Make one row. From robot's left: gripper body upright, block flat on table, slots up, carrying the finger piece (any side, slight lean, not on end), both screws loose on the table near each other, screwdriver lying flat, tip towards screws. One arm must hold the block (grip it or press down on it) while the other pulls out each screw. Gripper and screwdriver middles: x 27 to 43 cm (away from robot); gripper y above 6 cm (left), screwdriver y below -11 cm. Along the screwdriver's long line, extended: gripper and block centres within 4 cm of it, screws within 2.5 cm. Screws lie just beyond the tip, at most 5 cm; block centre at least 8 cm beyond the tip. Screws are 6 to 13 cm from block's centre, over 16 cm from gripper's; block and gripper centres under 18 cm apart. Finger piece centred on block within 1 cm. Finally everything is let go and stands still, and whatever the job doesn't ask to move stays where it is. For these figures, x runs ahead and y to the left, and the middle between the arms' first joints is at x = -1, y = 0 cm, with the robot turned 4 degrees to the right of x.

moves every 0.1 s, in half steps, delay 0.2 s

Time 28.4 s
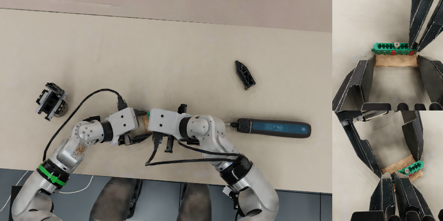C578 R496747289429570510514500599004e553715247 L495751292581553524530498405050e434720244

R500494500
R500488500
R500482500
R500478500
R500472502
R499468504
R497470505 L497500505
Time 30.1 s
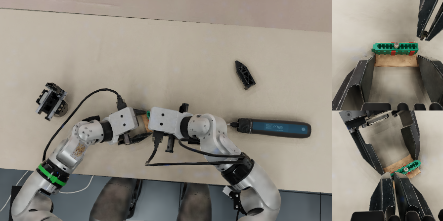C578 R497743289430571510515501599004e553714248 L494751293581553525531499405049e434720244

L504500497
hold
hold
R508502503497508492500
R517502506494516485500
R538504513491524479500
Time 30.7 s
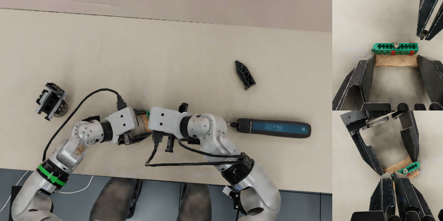C578 R497743289430571510515501599004e554713248 L494751293581553525531499405049e434720244

R553508517491524477500
R565510519491526477500
R565510519491526477500
R546510512492518483500
R540510511492518483500
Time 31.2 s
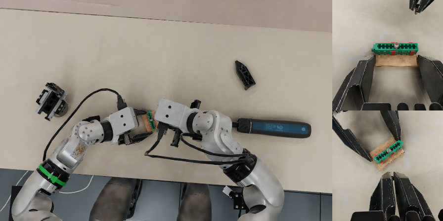C578 R505743292443580516530502595004e554710250 L494751293581553525531499405049e434720244

R540512511493518481500
R538510511496516482500
R536514509495518480500
R532516510495520480500
R528516510496518482500
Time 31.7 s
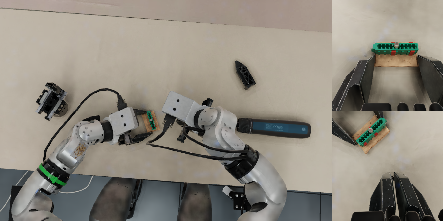C578 R512744294453587518541504591004e555707252 L495751293581553525531499405049e434720244

R521518507496516484500
R517520506496516484500
R513518504496514484500
R515518504498510488500
R515520504501506492500
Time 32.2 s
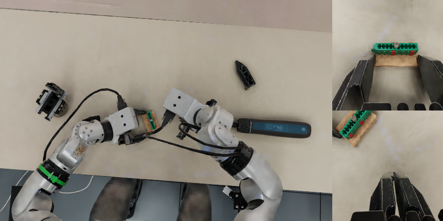C578 R514747295463591518551503586004e552707254 L495751293581553525531499405049e434720244

R510516503501504494500
R508512503
R508508503
R510506503
R508504503
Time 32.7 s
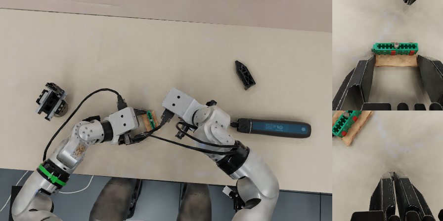C578 R515749295466592519553503585004e551708254 L495751293581553525531499405049e434720244

R508504501
R506504501
R504504501
hold
hold
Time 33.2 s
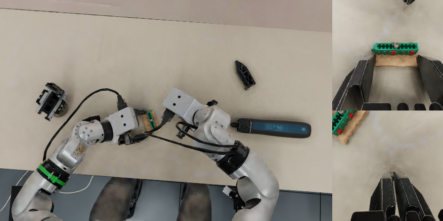C578 R516749296468593519554501584004e551708254 L495751293581553525531499405049e434720244

hold
hold
R500500498500500500514
R500500498500500500514
R500498500500500500509
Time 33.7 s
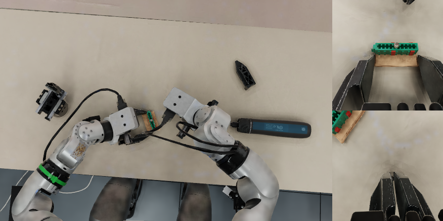C578 R516749296468593519554501584006e551708254 L495751293581553525531499405049e434720244

hold
R500486500
R500476500
R480466499503488510500
R461464495507478519500
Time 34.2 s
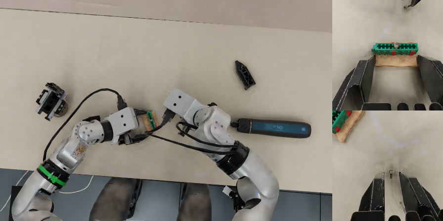C578 R516749296469593519554501584017e551708254 L495751293581553525531499405049e434720244

R441472494510470529500
R430482494510468531500
R430492492508466531500
R434494493508466531500
R457496496505478522500
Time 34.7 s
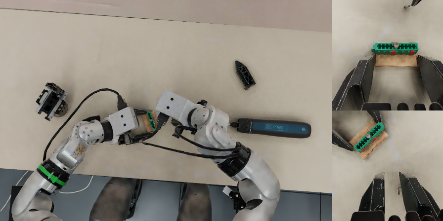C578 R507744295454587519540502592017e552708254 L495751293581553525531499405049e434720244

R463498497505478522500
R465500497505478522500
R469500496505480522500
R473502496505482520500
R479504497504486516500
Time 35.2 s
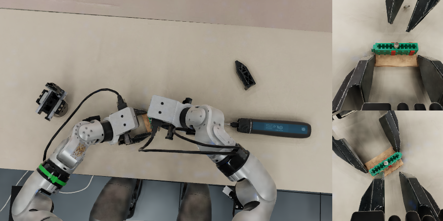C578 R499745295439578513523501597017e551711252 L495751293581553525531499405049e434720244

R479506497502486516500
R484504498501490510500
R486504498499494506500
R492502497
R494502497
